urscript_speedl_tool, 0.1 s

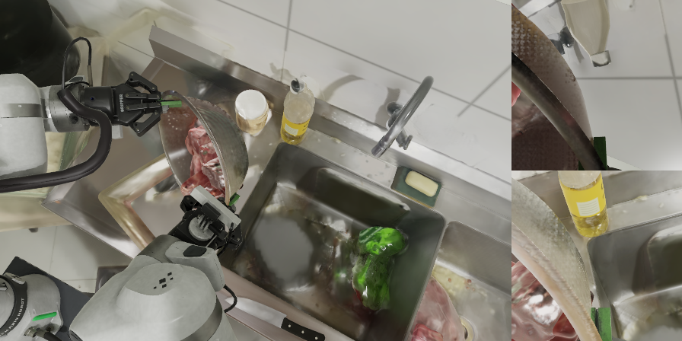R -46 655 192, 44 55 71, 79 14 -60, 4. L -163 623 389, 97 17 18, -14 -22 97, 4. Camera 1176, 0 93 36, 100 0 0

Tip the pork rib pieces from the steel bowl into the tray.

speedl(in_tool([-0.011, -0.017, -0.051, -0.01, 0.44, -0.15]), a=5) # right
rq_move(255) # right
speedl(in_tool([-0.028, -0.025, -0.069, -0.12, -0.38, 0.18]), a=5) # left
rq_move(254) # left
